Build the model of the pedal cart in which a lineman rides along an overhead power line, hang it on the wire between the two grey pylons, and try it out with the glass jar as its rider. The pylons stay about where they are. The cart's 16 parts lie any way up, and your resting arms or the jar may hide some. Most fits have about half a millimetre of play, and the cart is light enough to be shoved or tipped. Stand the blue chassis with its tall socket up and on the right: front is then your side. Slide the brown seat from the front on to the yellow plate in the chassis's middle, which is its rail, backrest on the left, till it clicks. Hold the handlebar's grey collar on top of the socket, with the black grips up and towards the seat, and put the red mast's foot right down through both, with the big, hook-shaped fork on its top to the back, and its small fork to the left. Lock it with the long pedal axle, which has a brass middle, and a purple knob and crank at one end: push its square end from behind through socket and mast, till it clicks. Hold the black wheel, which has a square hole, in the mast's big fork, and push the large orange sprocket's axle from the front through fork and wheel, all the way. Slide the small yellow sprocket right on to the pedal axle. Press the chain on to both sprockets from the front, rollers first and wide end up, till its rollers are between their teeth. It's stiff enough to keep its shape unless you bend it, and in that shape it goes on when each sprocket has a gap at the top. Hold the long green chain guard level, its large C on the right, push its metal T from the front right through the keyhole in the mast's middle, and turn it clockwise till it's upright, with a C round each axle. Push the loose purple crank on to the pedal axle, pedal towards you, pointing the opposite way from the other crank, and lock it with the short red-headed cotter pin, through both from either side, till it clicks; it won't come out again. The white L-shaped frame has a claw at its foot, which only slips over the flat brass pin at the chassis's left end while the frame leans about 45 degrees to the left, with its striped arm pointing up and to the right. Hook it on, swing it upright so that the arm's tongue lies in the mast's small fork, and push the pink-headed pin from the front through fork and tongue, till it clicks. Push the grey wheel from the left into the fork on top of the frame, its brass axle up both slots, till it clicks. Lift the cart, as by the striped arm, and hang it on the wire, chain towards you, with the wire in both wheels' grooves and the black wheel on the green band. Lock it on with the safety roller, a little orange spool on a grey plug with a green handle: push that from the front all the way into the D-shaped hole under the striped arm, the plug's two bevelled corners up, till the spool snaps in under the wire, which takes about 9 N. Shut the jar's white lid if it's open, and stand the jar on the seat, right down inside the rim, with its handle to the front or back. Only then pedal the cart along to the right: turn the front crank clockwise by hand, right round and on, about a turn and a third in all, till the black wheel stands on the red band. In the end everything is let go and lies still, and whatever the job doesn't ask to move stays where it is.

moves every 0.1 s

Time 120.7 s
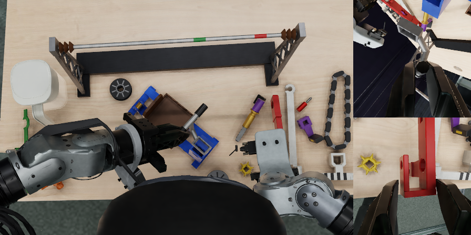C579 R549689262527593526595470507037e573633230 L503664277577558527438555556012e430621244

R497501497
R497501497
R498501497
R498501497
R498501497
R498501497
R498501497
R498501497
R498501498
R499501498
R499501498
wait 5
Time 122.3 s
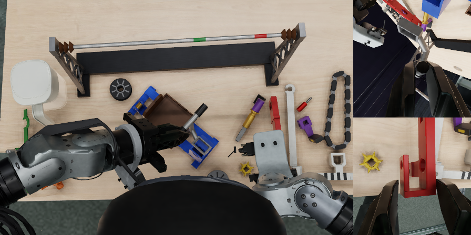C579 R548690262527593526595470507037e573633230 L503664277577558527438555556011e430621244

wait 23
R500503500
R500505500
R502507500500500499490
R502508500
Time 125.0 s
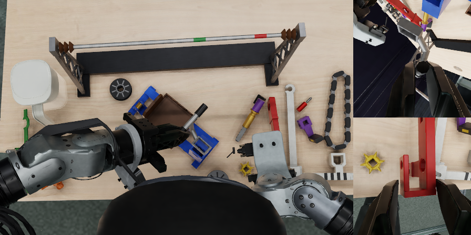C579 R548691262526593526595471508037e572634230 L503664277577558527438555556011e430621244

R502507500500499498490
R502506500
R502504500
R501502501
